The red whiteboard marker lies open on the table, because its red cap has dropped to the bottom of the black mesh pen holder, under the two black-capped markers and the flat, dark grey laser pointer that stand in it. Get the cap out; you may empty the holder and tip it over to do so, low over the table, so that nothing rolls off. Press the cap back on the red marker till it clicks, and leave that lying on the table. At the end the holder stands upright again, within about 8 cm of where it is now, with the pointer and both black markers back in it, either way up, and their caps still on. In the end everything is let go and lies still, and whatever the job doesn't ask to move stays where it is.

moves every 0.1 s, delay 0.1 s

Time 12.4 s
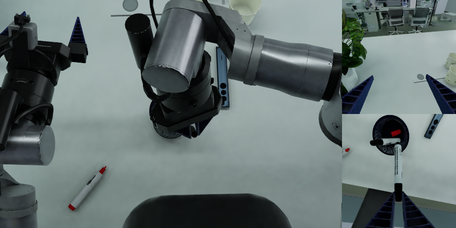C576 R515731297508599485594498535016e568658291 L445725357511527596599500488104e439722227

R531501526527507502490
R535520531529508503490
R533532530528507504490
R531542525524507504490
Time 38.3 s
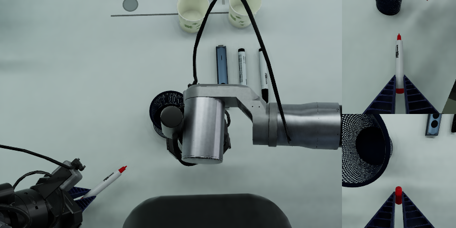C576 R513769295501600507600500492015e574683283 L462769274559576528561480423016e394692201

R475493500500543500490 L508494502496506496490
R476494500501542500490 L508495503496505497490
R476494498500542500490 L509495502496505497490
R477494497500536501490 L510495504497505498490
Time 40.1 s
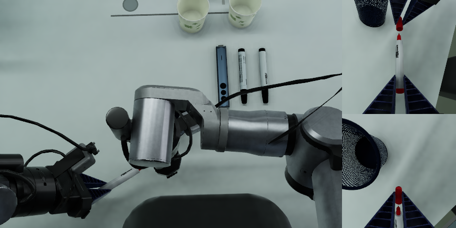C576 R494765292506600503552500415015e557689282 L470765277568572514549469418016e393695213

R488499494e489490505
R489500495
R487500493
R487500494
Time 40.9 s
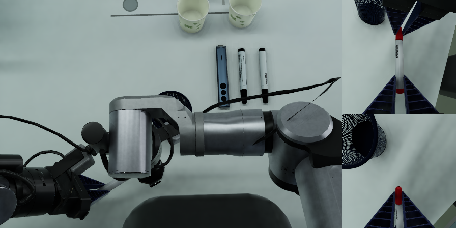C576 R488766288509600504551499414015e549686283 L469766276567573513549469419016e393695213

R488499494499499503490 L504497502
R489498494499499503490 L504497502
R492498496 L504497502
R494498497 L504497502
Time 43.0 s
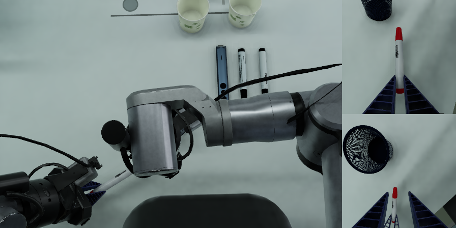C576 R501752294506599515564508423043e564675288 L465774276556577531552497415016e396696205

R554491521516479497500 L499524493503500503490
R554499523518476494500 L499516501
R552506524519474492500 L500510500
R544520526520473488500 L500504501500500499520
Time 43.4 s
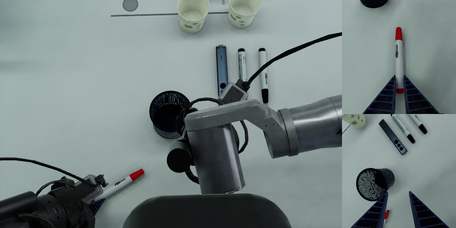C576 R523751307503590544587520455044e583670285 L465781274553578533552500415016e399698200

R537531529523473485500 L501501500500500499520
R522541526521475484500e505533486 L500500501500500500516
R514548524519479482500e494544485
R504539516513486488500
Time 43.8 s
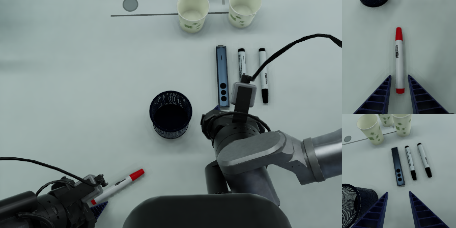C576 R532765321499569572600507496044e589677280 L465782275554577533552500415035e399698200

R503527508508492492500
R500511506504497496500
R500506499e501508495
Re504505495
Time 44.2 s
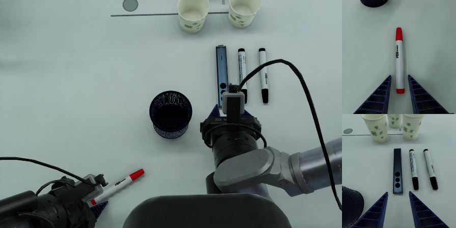C576 R533771323498564577600499503044e586685278 L465782275554577533552500415035e399698200

hold
hold
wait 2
R500503503 L500494500
R499506506 L500487500
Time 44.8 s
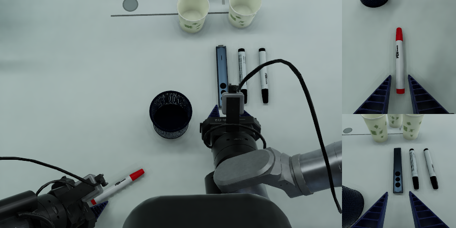C576 R533772324499564577600499502044e586686277 L465781274554578532552499415035e399697199

R497514509 L491473505501495500500
R498520511e497516491 L484464509501490500500
R500520511e498517489 L474462514501484501500
R501520509 L466464518501480501500
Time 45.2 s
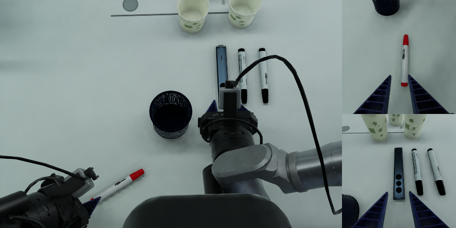C576 R533779328499564577600499502044e585689275 L459768278549578540564500423035e397693196

R499513507 L473474515501484500500
R500508504 L482483510500490500500
R499504501500500500460 L491492504500495500500
R498502499500500501460 L497497502
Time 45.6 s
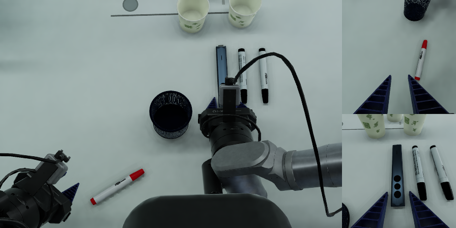C576 R533782331499564577600499502030e583692274 L450761282541578548576500435035e397691191

R498501498500500501471
R499501499500500500476
R499501499500500500476
R499501499499500500476e503503496
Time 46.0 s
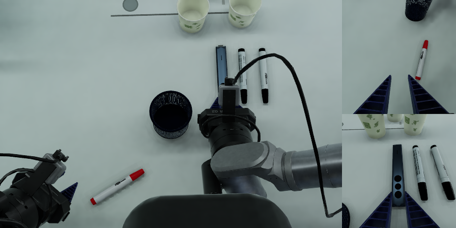C576 R532782331499564577600500502025e583692274 L450761282541578548576500435035e397690191

hold
hold
hold
hold
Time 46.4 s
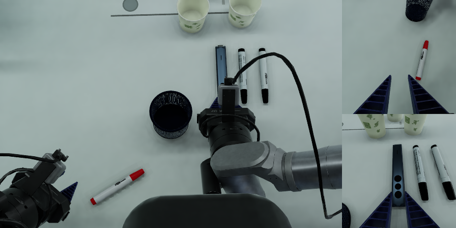C576 R532782331499564577600500502025e584693273 L450761282541578548576500435035e398690191

R500493499
R500486499
R494466499495503506490
R489450499490506511490
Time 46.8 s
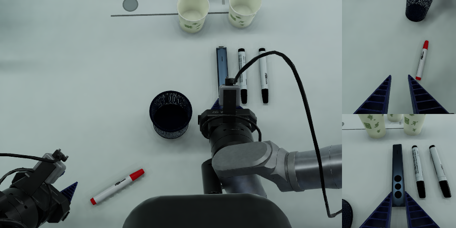C576 R533778328499568573600502500025e587688275 L450761282541578548576500435035e398690191

R480436500486510517490
R475433495482513520490e517466507
R471430496482513519490e508471508
R470432495482514517490
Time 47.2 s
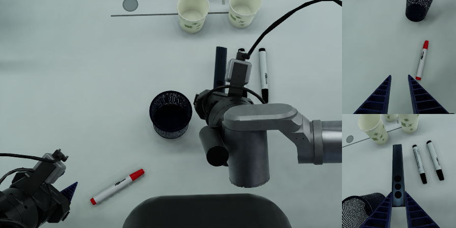C576 R524754324492585552595523477025e592675279 L450761282541578548576500435035e398690191

R468433495481515515490
R467436493480516514490
R461442491477519512490e470488518
R457449487473522511490e461492518
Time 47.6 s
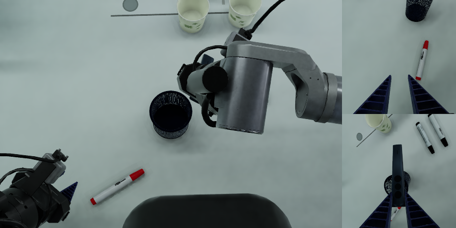C576 R511729317484596524580526446025e585666285 L450761282541578548576500435035e398690191

R452466484470523510490
R452481484469524507490
R464495487477518504490
R477500494486511502490
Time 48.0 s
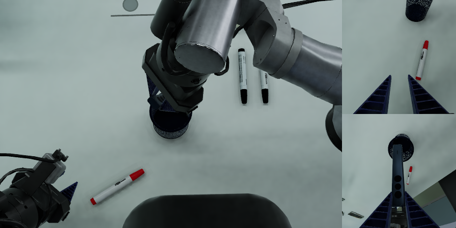C576 R492721309476597489556505417025e569665290 L450761282541578548576500435035e398690191

R490501497493505501490
R496499500
R499498501
R500498501
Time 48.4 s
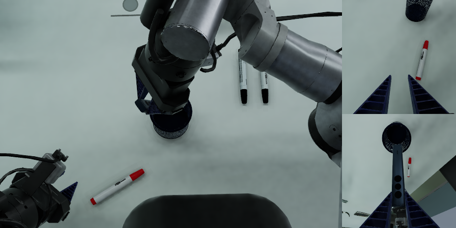C576 R490722308475596484552499415025e565666291 L450761282541578548576500435035e398690191

R499498501
R499498501
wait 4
R501503500
R502507501
R504520502
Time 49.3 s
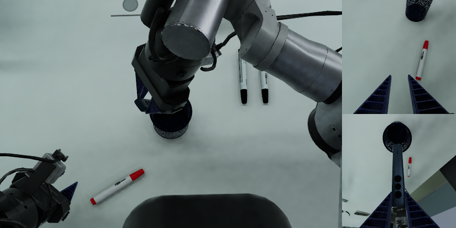C576 R490722309475596485553500415025e565667290 L450761282541578548576500435035e398690191

R505531503501500499490
R507540503
R506542502
R507540502
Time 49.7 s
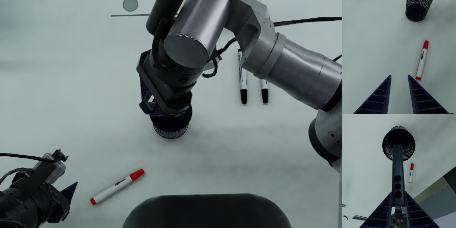C576 R492736311475596486553501415025e566672289 L450761282541578548576500435035e398690191

R505536501
R504529501
R504524500
R503516501
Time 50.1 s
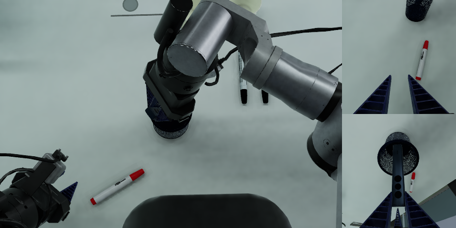C576 R493748311476596486553501415025e566678287 L450761282541578548576500435035e398690191

R502511500
R501506500500500500518
R501503500499500500518
R500502500500501500515
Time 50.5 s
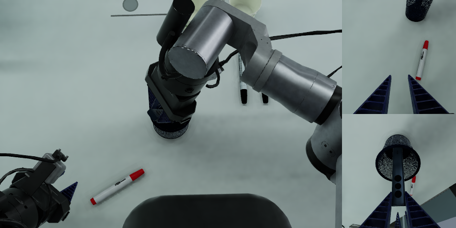C576 R494750311476596485553500415040e566679286 L450761282541578548576500435035e398690191

hold
hold
R501501500
hold
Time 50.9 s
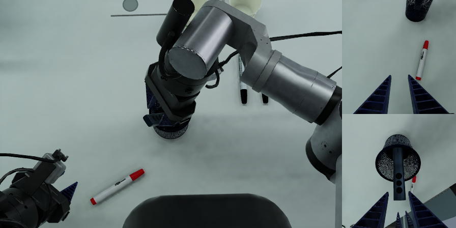C576 R494750311475596485552500415041e567679286 L450761282541578548576500435035e398690191

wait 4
R502493501
R504486502
R514479506507495499500
R524477509513489499500
R537492510524481496493
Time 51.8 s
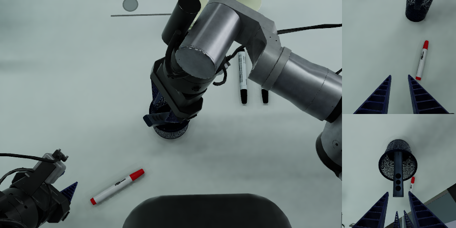C576 R500744314477597493558507419041e574676285 L450761282541578548576500435035e398690191

R544507510533476494493
R548521503533473489495
R548526502533472486500e542511472
R547533501531473482500e534518470
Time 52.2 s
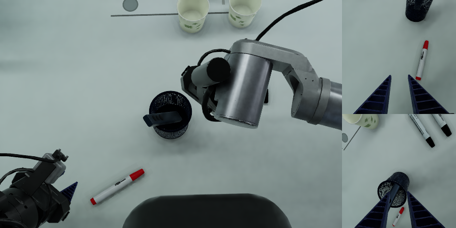C576 R520750321486592537585530457035e592676278 L450761282541578548576500435035e398690191

R548539500530476479500
R544543500527479478500
R545546500525482476500
R533537498517488482500
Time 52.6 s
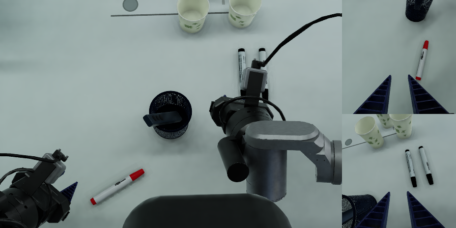C576 R539764325495570572599510497035e601684268 L450761282541578548576500435035e398690191

R521527496509494488500e500519483
R509511500504498495500
R504505498
R500499502
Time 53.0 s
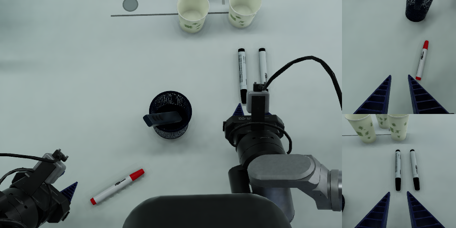C576 R545771324498564577600500502035e601690262 L450761282541578548576500435035e398690191

hold
hold
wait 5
R500504503
R500507505
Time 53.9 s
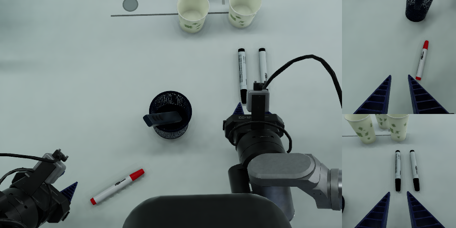C576 R545772325498564577600500502035e600691263 L450761282541578548576500435035e398690191

R499513509
R498518512
R499519512
R501517511
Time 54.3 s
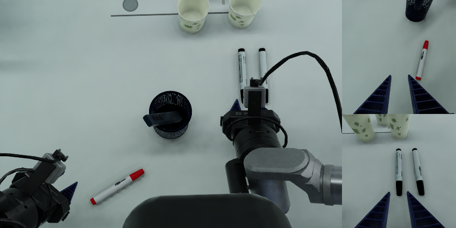C576 R544778329498564577600500502035e598693263 L450761282541578548576500435035e398690191

R501512507
R501508504
R500504501500501500465
R501502500500501500465
